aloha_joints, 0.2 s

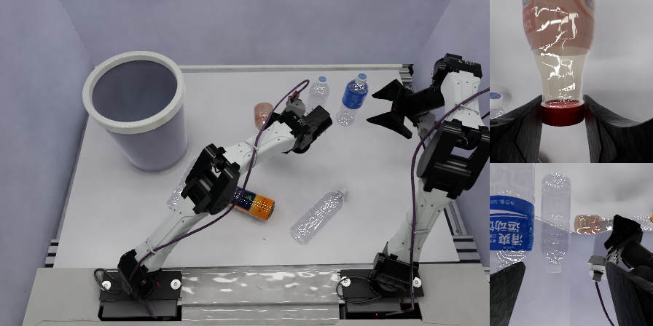R joints -20 123 114 -79 -37 90, 441 -328 183, 22 54 -81, -94 35 -2, 86. L joints -52 148 134 -63 -48 -33, 409 -25 77, 68 33 -65, -2 -88 -47, 40. Camera -168 46 964, 49 -1 -87, -1 -100 0
[-0.908, 2.575, 2.339, -1.092, -0.837, -0.573, 0.46, -0.352, 2.147, 1.982, -1.379, -0.653, 1.577, 1.00]

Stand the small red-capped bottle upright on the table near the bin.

[-0.878, 2.488, 2.371, -1.153, -0.808, -0.275, 0.23, -0.257, 2.007, 1.888, -1.446, -0.457, 1.559, 1.00]
